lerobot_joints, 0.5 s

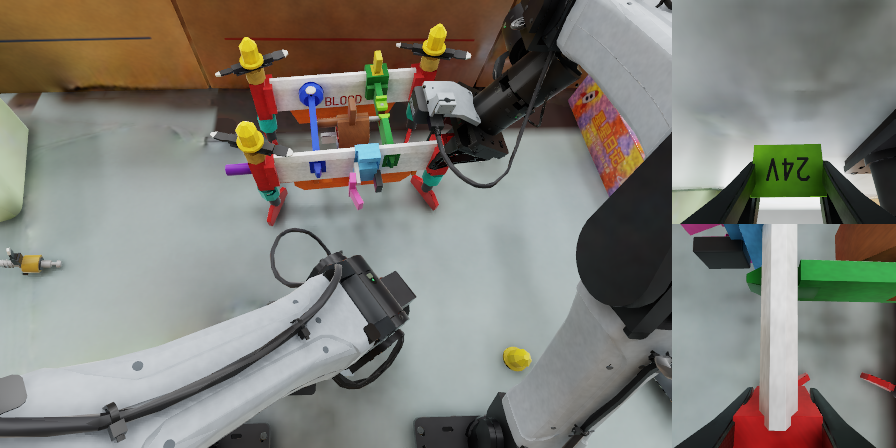R joints -6 118 106 -80 -30 -101, 393 -154 141, 1 50 -87, 100 7 5, 34. L joints -57 92 51 -76 -18 30, 123 103 63, 2 53 -85, -100 3 -1, 39. Camera 80 6 553, 43 -1 -90, -3 -100 0
{"right_j1.pos": -5.7, "right_j2.pos": 118.2, "right_j3.pos": 105.6, "right_j4.pos": -80.1, "right_j5.pos": -30.0, "right_j6.pos": -101.3, "right_grip.pos": 34, "left_j1.pos": -56.8, "left_j2.pos": 92.1, "left_j3.pos": 51.2, "left_j4.pos": -76.0, "left_j5.pos": -17.6, "left_j6.pos": 30.2, "left_grip.pos": 40}

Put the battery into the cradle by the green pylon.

{"right_j1.pos": -5.7, "right_j2.pos": 118.2, "right_j3.pos": 105.6, "right_j4.pos": -80.1, "right_j5.pos": -30.0, "right_j6.pos": -101.3, "right_grip.pos": 0, "left_j1.pos": -41.7, "left_j2.pos": 94.0, "left_j3.pos": 70.4, "left_j4.pos": -83.1, "left_j5.pos": -4.4, "left_j6.pos": 31.2, "left_grip.pos": 0}
